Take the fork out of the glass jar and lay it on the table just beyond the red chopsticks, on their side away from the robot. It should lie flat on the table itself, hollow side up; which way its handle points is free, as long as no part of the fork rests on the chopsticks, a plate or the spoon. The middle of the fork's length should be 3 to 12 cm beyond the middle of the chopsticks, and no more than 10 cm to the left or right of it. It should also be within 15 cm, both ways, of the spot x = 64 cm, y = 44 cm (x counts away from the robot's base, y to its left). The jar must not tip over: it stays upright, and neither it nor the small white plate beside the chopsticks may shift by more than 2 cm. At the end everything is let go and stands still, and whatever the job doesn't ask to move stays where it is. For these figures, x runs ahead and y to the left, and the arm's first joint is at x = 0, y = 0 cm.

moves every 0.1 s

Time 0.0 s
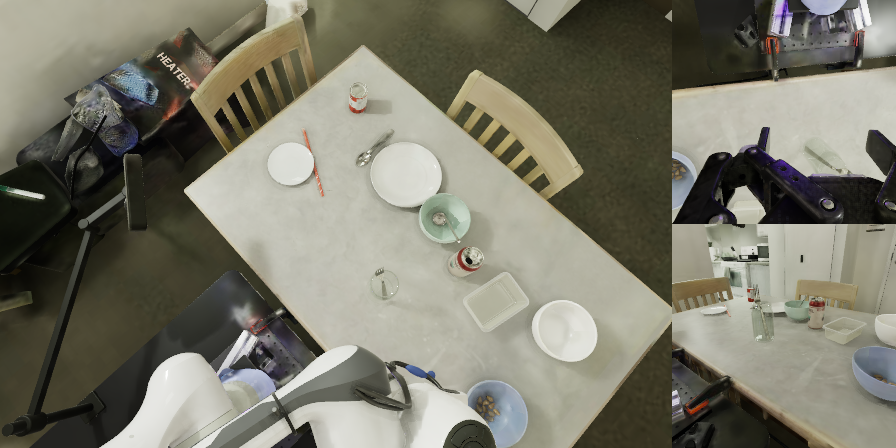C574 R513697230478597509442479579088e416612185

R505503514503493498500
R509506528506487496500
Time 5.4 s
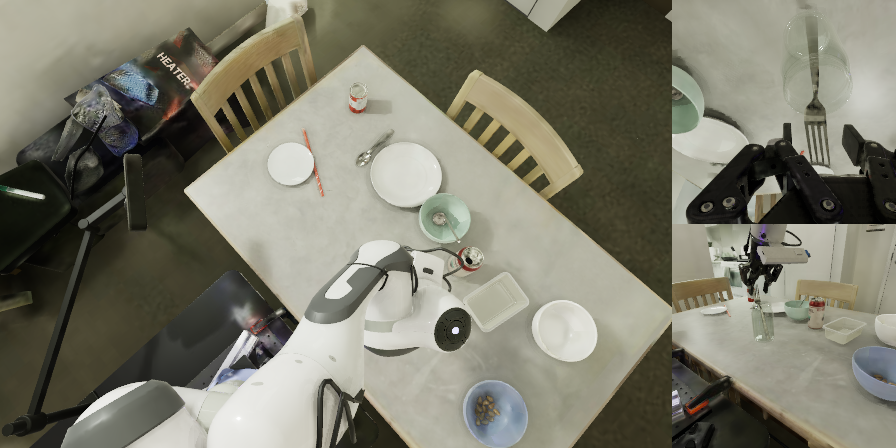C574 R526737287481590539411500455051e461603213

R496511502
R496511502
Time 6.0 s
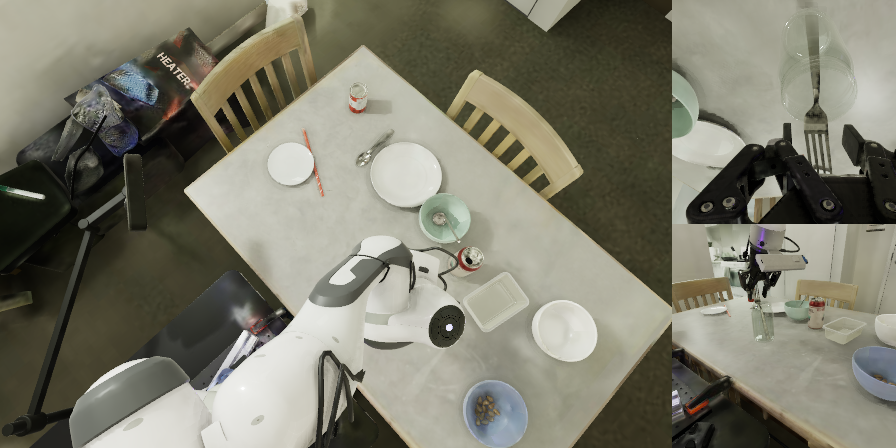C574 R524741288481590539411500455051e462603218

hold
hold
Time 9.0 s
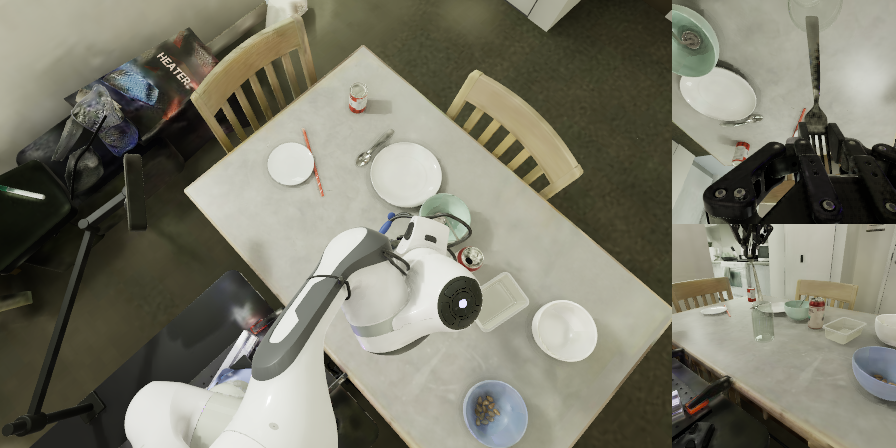C574 R521706297481589541409501458023e453604193

R496467501491521513490
R497478501489523514490
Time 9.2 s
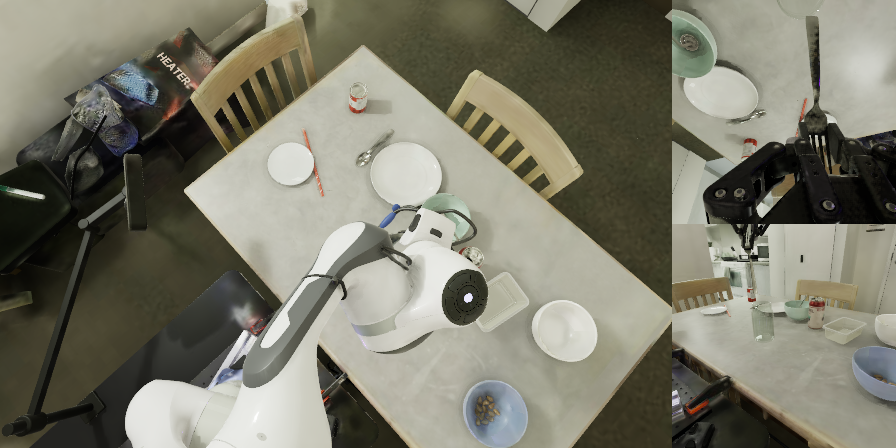C574 R520701298480589541406494467023e452604192

R497484504488524515490
R496486509488525516490
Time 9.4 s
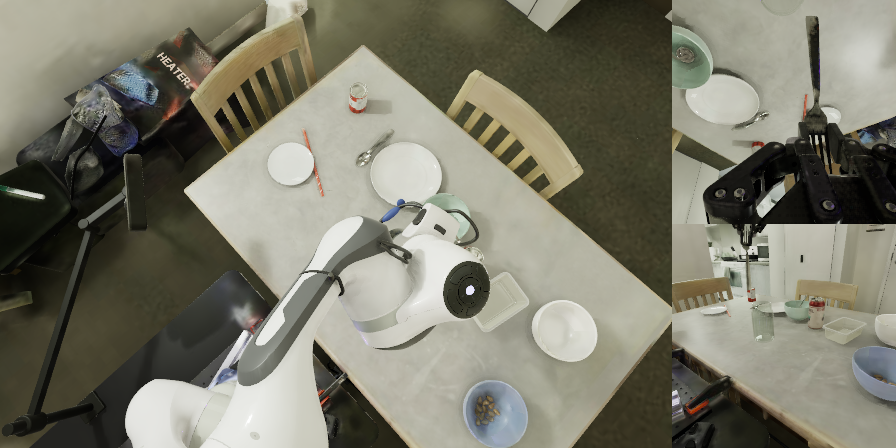C574 R519698300479589540403487478023e451604193

R496489514489525516490
R497492519489525517490
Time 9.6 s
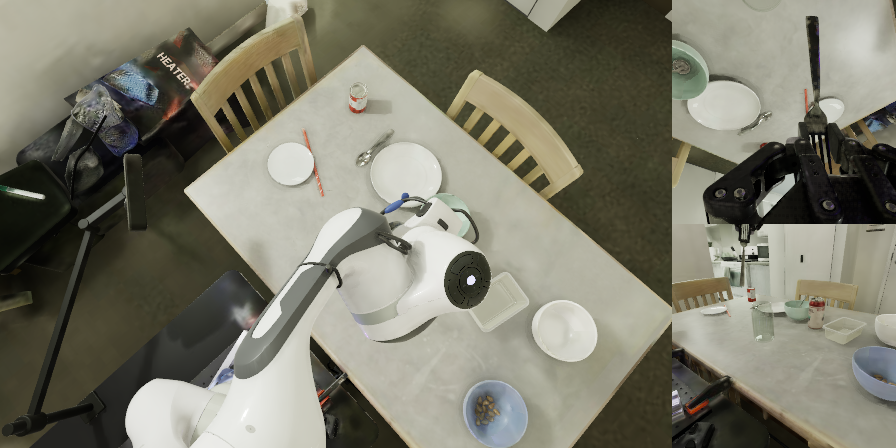C574 R518696302478589540403480491023e451604194

R497495522488525517490
R497498525488525517490
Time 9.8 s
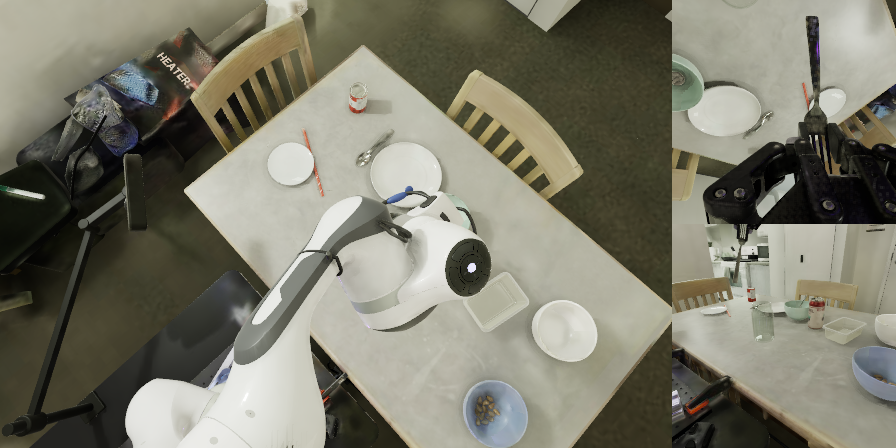C574 R516695306476589540404472503023e451603197

R496500528488525517490
R496502530488525517490
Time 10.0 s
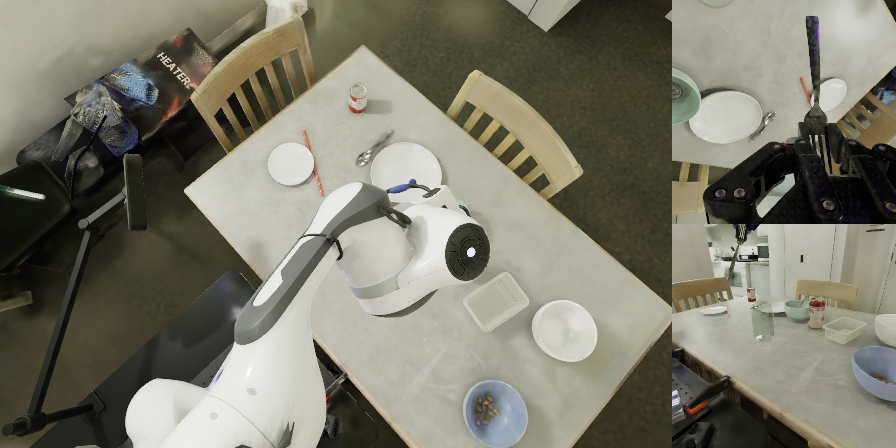C574 R515694311474588540407466516023e452603201

R495505532488525517490
R495507534489525517490
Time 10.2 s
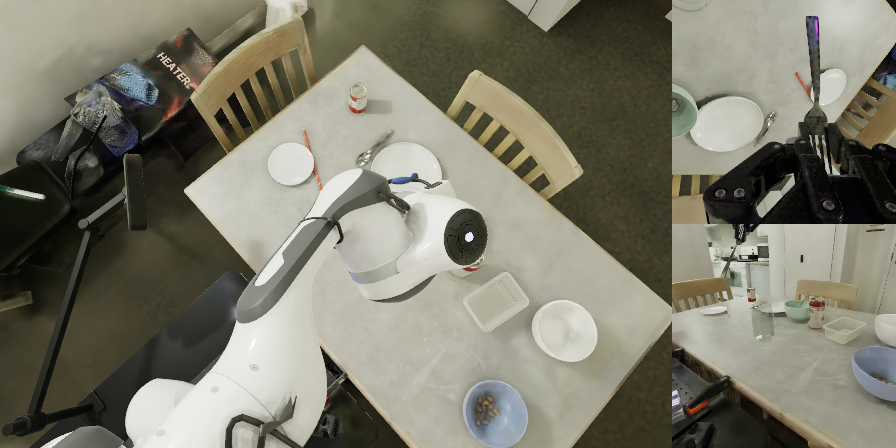C574 R514695315473588539413460529023e453602206

R494509537489525517490
R493511539489525517490
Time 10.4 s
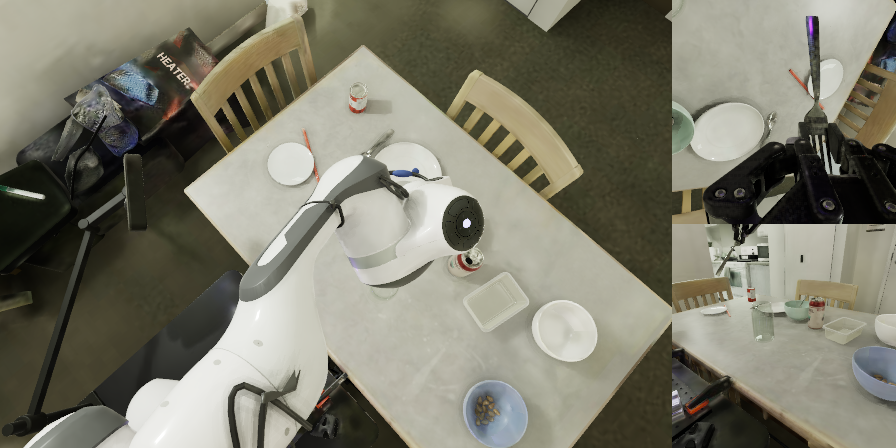C574 R512696321470587540421455540023e454602210

R493514541489525517490
R493516543489525516490
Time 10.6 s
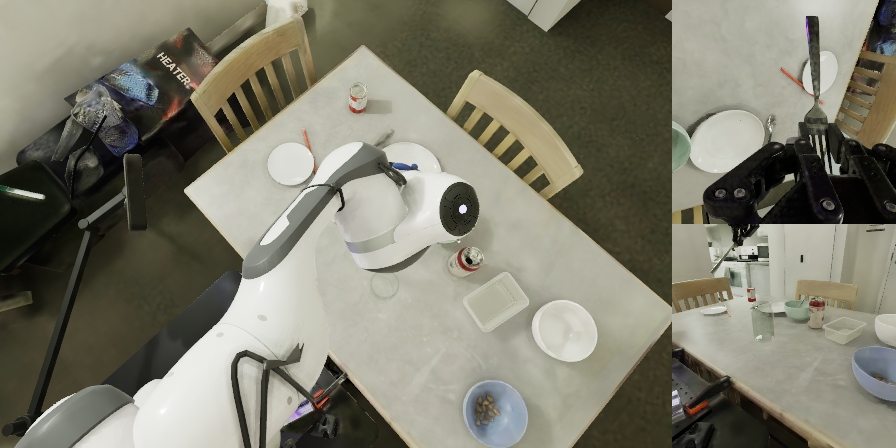C574 R510697326468586540430450551023e455602215

R494519545489526516490
R495521546489526515490
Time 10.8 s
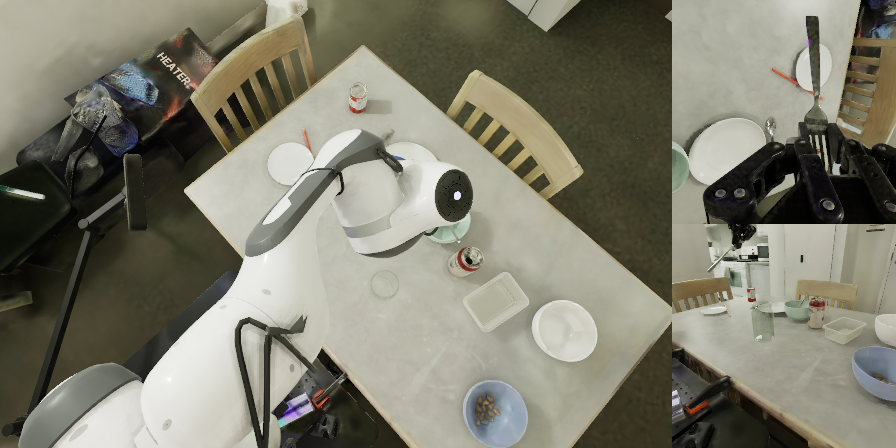C574 R508700332467585541441448561023e456603220

R495524547489526515490
R495526547490526515490
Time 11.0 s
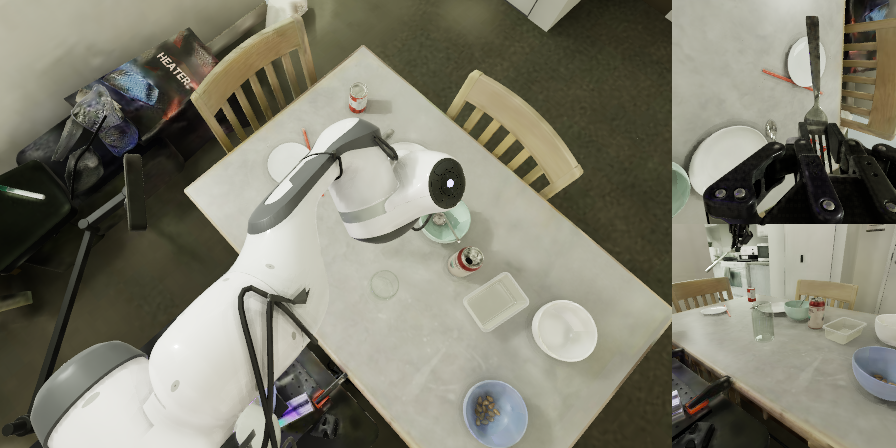C574 R507702339466584541453446570023e457603226

R498521535492519511490
R499522534492518511490
